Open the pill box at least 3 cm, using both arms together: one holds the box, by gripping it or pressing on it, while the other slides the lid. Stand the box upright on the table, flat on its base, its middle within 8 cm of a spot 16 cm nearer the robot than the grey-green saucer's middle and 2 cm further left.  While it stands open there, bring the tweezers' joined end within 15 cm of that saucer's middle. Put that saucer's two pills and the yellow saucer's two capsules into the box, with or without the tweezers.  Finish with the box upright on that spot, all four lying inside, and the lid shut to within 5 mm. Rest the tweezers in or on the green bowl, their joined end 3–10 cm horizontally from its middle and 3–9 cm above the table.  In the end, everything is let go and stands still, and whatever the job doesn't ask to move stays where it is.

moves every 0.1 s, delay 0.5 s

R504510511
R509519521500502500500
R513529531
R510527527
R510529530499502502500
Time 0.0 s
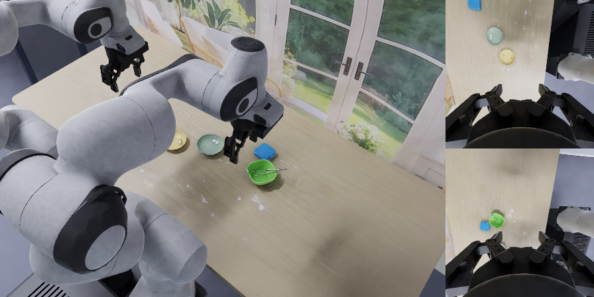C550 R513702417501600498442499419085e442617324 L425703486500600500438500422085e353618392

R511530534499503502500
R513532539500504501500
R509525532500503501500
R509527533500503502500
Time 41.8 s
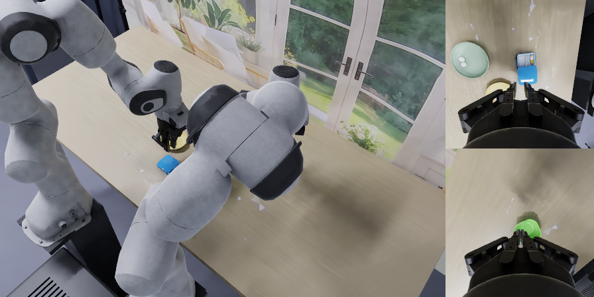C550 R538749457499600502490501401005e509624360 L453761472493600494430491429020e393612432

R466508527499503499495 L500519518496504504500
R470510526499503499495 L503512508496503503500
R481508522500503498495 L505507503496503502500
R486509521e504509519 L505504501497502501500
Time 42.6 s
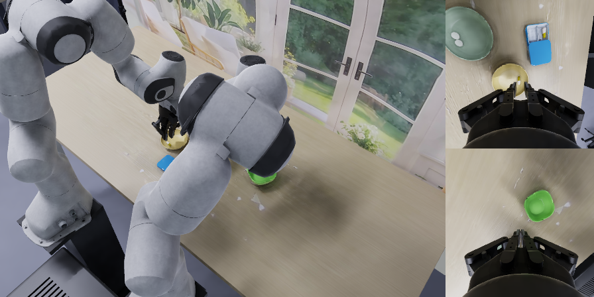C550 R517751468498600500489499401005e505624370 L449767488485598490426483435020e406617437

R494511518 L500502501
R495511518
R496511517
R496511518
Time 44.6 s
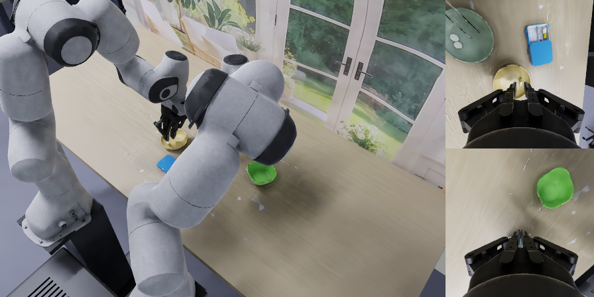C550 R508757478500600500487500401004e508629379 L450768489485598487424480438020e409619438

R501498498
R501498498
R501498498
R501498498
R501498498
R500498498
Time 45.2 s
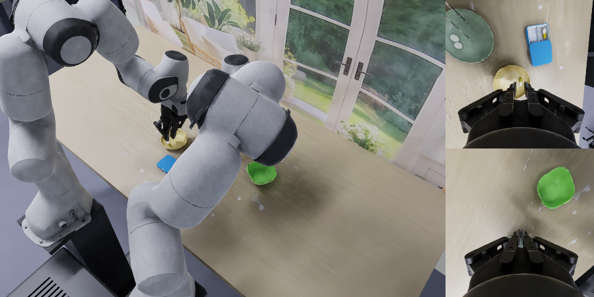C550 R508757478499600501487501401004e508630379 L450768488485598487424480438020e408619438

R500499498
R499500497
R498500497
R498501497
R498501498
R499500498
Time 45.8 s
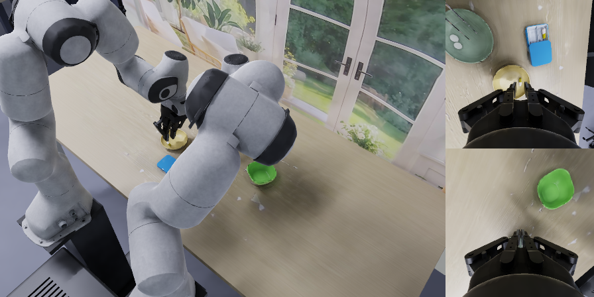C550 R509757478500600501487501401004e508629379 L450768488485598487424480438020e408619438

hold
hold
hold
R511493492 L501503500500497500500
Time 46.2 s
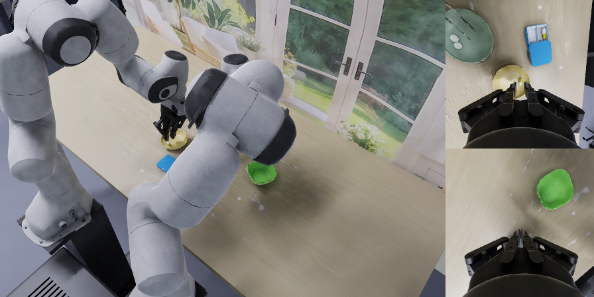C550 R508757478500600501487501401004e508629379 L450768488485598487424480438020e408619438

R522487484 L502507501500495500500
R530483479 L502509501501494500500
R537483474 L501513501501494501500
R538484472 L501516502501494501500
R535487472 L501517502501494501500
R534491472 L501518502502496501500
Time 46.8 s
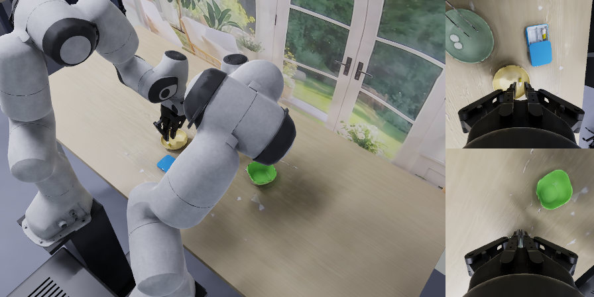C550 R509756477501600500487500401004e507628378 L450768488485598487425480437020e408619438

R534494472 L500518503502497501500
R532496474e495493486 L500518502502498501500
R533497474e496495488 L500514503
R535498475 L501511503
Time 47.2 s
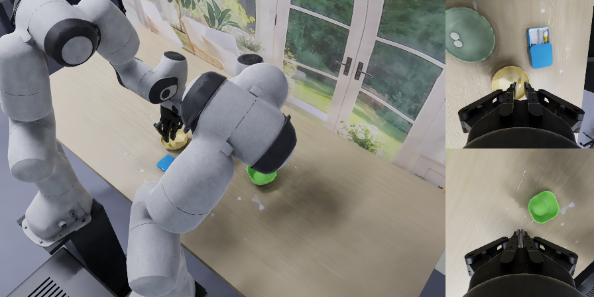C550 R521752470502600500486501401004e507625371 L450769487486598485428480434020e409619439

R535498476 L501508504
R536506476 L502507504
R534513478 L502507504
R531518481 L502507504
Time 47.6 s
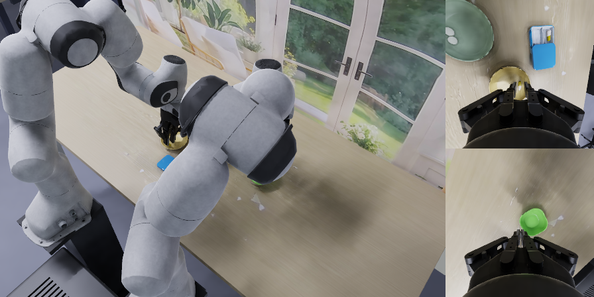C550 R532750462501600500486500401004e506624366 L450772487486598485430480432020e411620439

R521515491502498502496 L501506503
R513519500503498502496 L501505503
R507522507504498502496 L501503502
R505525510505498502496e520515506 L501503502
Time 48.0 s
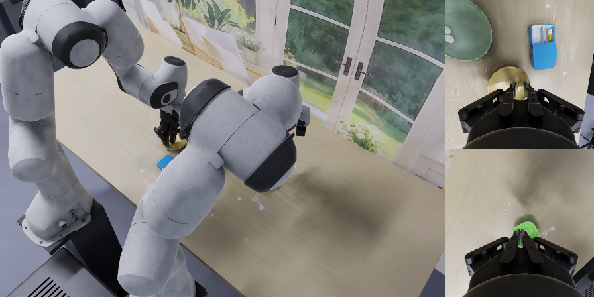C550 R543750454502600498486499401004e506623362 L450773487486598485430480432020e412621439

R503525511505498502496e520515507 L501503502
R503523511504499501496 L501503502
R503520510504499501496 L501503502
R504518510503499501496 L501503502
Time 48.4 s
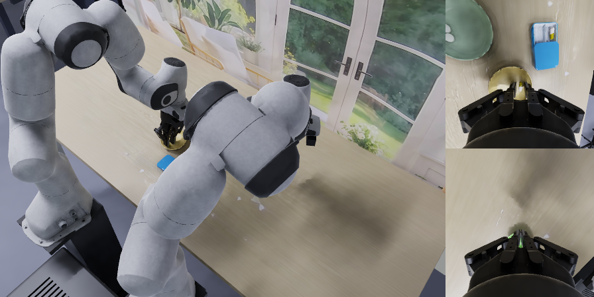C550 R549754447501600496486496401004e508624361 L450774487486598486430480431020e413621440

R504517510503500501496 L501502502
R504517511504500501496 L501502502
R505516512504501501496 L501502502
R505514512504501501496 L501502502
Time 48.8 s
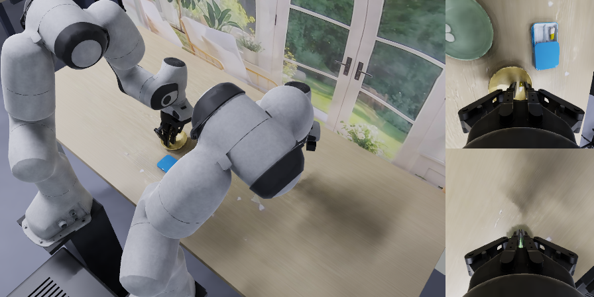C550 R549759447500600497487497401004e510626362 L450774487486598486430480431020e413621440

R505511512504501501496 L501502502
R505509512504500501496 L501502501
R505508512503500500496 L501502501
R505508512503500500496 L501502501
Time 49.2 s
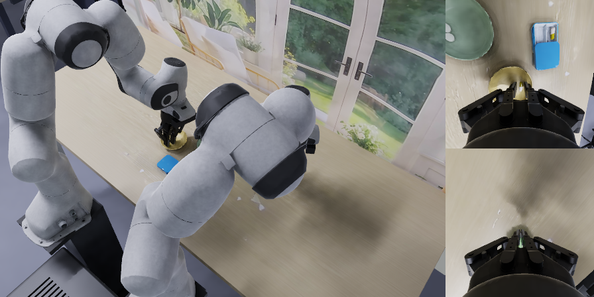C550 R549762446500600497488497401004e512627363 L450774487486598486430480431020e413621440

R505508512503501501496 L501502501
R503507510503501501496 L500502501
R503506507 L500502501
R502504504 L500502501
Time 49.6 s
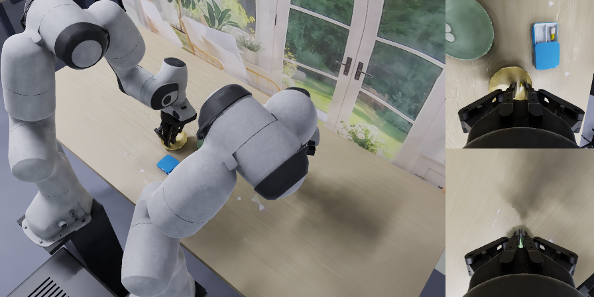C550 R549763446500600497488497401004e513628363 L450774487486598486430480431020e413621440

R501501502 L500502501
L500502501
R499498499 L500502501
R499498499 L500502501
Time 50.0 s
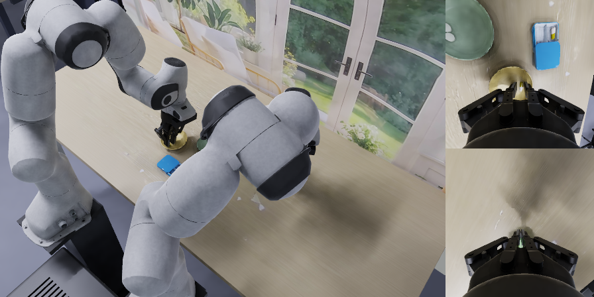C550 R550764449500600499488499401004e514629364 L450774487486598486430480431020e413621440

R499498498 L500502501
R499498498 L500502501
R499498498 L500502501
R499498498 L500502501
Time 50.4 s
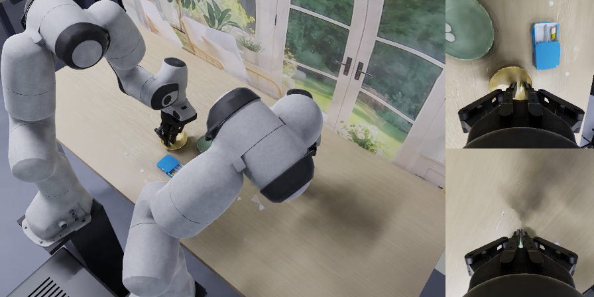C550 R550765450499600500487500401004e516631364 L450774487486598486430480431020e413622440

R499498498 L500502501
R499498498 L500502501
R499498498 L500502501
R499498498 L500502501
R499498498 L500502501
R499499498 L500502501
R499499498 L500502501
R499500499 L500502501
L500502501
L500502501
L500502501
L500502501
R500500500500500500522 L500502501500500500480
R500500500500500500522 L500502501500500500480
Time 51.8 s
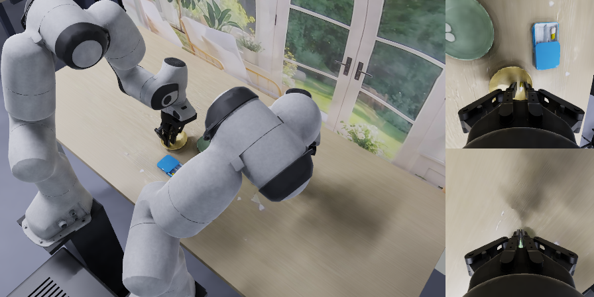C550 R550765449500600500487500401004e515630364 L450774487486598486430480431020e413622440

R500500500500500500520 L500502501500500501484
R500500500500500500511 L499501500500500501493
L499501499500500501493
L499501499500500501493
hold
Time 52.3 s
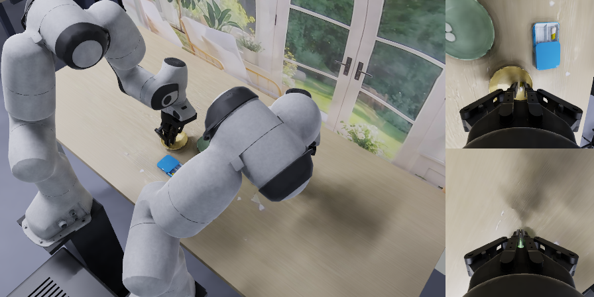C550 R550765449500600500487500401010e515630364 L450775487486598486430481431012e413622440

hold
hold
hold
hold
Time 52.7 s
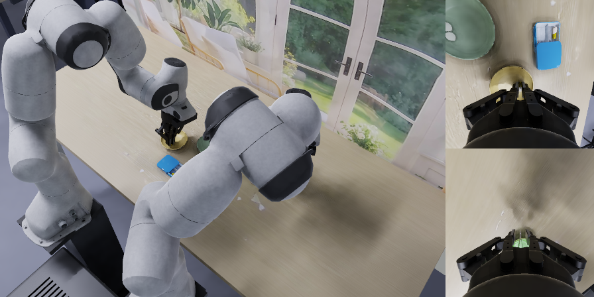C550 R550765449500600500487500401025e515630364 L450775488486598486430481431008e413622440

hold
L500486497501500500493
L501471495
L501463493502499499493
R499485500 L504462479502498497493
R499470500 L505466462502498496493
R499462498 L502473455501498497493
R495456493 L503480449502498496493
R491454489 L504485448504497495493
R489458488498498501500 L504489451504498495493
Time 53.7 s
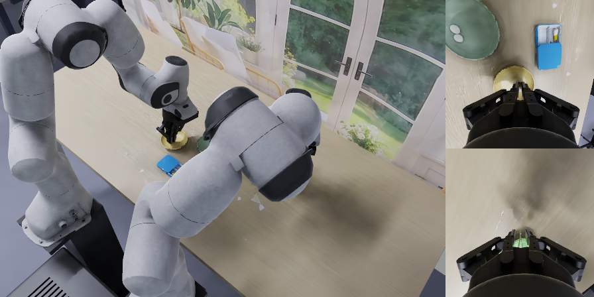C550 R550765450500600500488500401025e515630364 L452772488487599489431483429008e411620439

R485459486497498501540 L505490450504498495493
R482463485497498501540 L505490452503498495493
R482466485497498501540e440475507 L505490457503498495493
R486474486497498500540e445479510 L502489466502498496493
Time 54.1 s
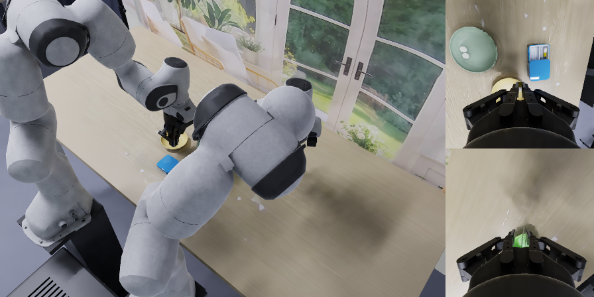C550 R550754452501600502486502401025e510625362 L456766478490599491433487427008e405616434

R493484487497498499539 L499495474502499497493
R498492489498498499530 L497500481502499497493
R499497492498498501522 L496503484502499497493
R500498495500499502513 L496505486502499498493
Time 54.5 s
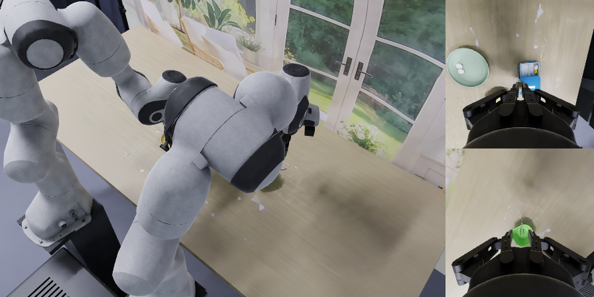C550 R545742451500600502486502401041e498619360 L459766465494600495435492424008e401615431

R500498498500499503500 L497505487
R500498499501498503500 L498506488501500498493
R500498499 L498506489
R500497501 L498506489501500498493
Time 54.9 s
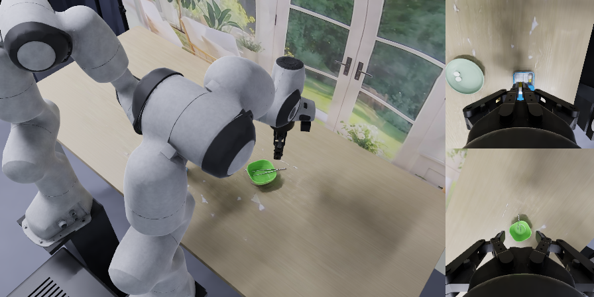C550 R542737449502600500486500401076e487614362 L461767459497600498437496423008e401614429

R499498501 L498505490
R499498502 L498502491
R500498502 L498499493
R501498501 L498497494
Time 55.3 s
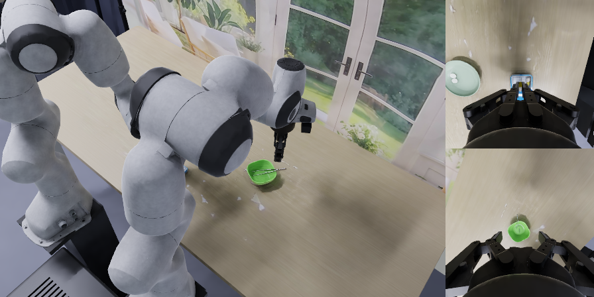C550 R543738448501600500487500401085e486614362 L461769456498600499437499422008e402615428

R502498501 L498496494
L498496494
L498496495
L498496496
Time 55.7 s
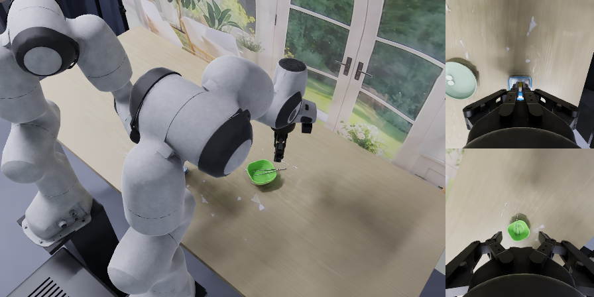C550 R542738447500600500488500401085e486614362 L461772455499600500437500422008e405615428

L498496498
L498496500
L499496501
L499498501
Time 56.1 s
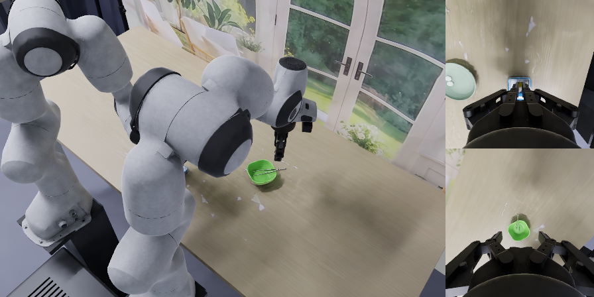C550 R542737448500600500488500401085e486614362 L461772454499600500437500422008e405615428

hold
hold
hold
hold
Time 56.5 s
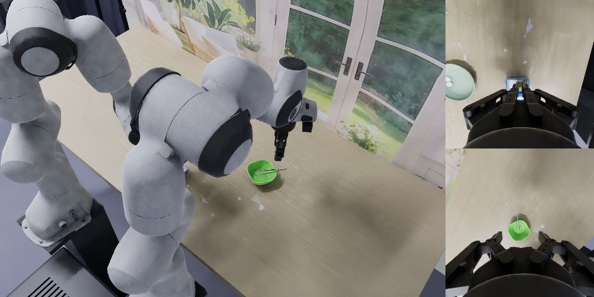C550 R542737448500600500488500401085e486614362 L460771453500600500437500422008e404615427

hold
L500501501500500501514
L500501501500500501512
L500501501500500501511
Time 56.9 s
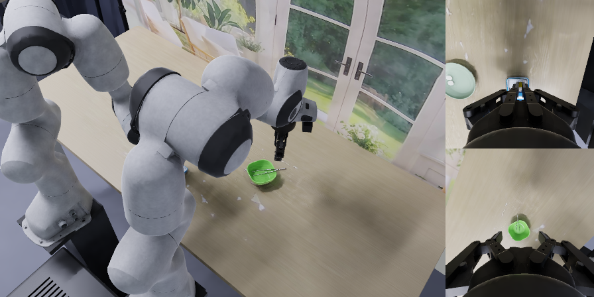C550 R542737448500600500488500401085e486614362 L460770453500600500438500422008e403615427

hold
hold
hold
hold
hold
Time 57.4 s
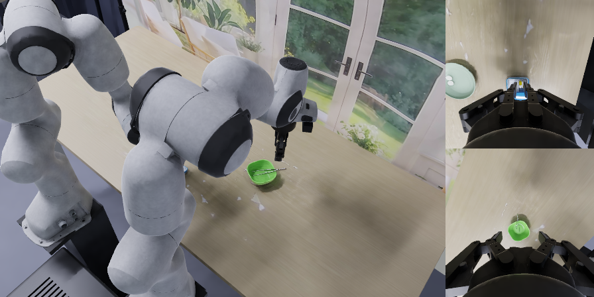C550 R543737448500600500488500401085e486614362 L460770453500600500438500422019e403615427

hold
hold
hold
L507485507
L512470513500498500500
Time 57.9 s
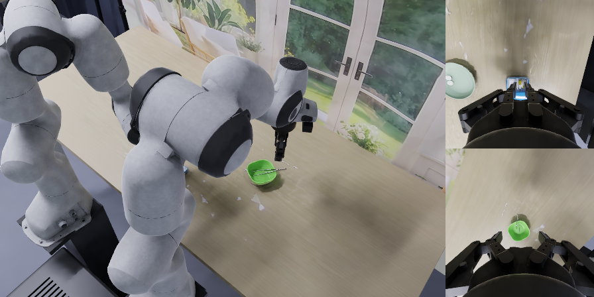C550 R543737448500600500488500401085e486614362 L460771453500600500438500422020e403615427

L522470523
L529475528499497498500
L528484527499497498500
L528493529499498499532
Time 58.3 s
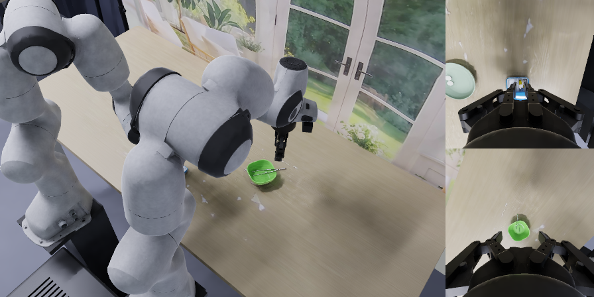C550 R543737448500600500488500401085e486614362 L460770454499600500437500422020e403615427

L529500532499499500532
L528504532499500500528
L530505534499500500519
L529505533499500500509
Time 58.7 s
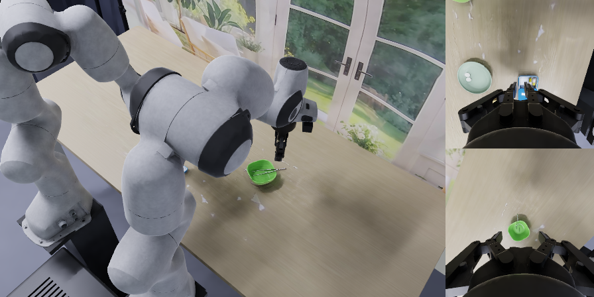C550 R543737448500600500488500401085e486614362 L466764460499600501440500420020e401614428

L528505530
L522504522
L518508516
L515511512
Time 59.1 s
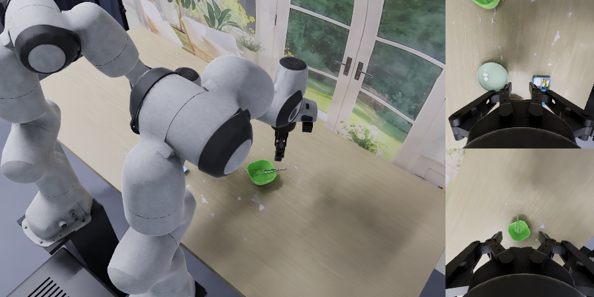C550 R543737448500600500488500401085e486614362 L475762469500600501442501419047e405616429

L513513509498501499500
L511513507
L510511506
L510510505497501499500
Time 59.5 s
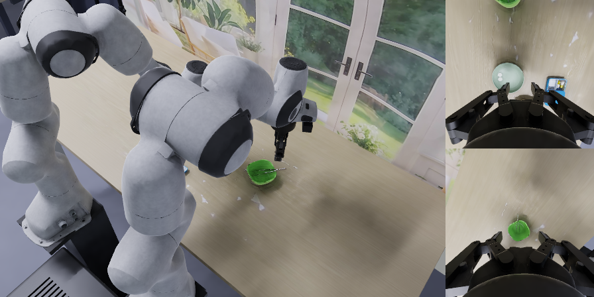C550 R542737448500600500488500401085e486614362 L482762478499600502443501418051e412619431

L510508505497501498500
L509508505497501498500
L508507504498501498500
L506505502
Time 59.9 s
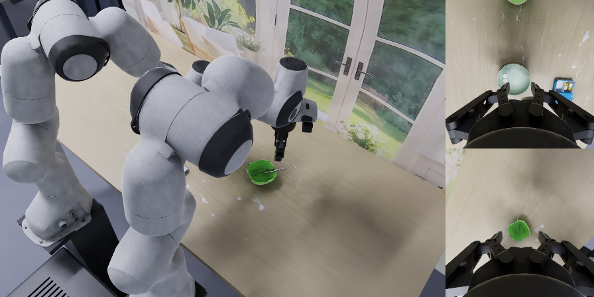C550 R542737448499600500488500401085e486614362 L484765481498600502443501418051e417622432

L505504500498501498500
L504502498497501498500
L504501498497501498500
L503501498497501498500
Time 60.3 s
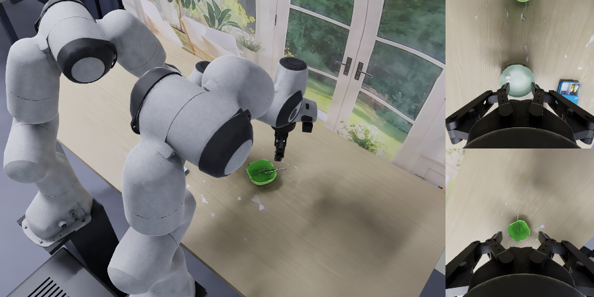C550 R542737448499600500488500401085e486614362 L486767483498600502444501417051e420624433

L503501498498502498500
L502501499
hold
hold
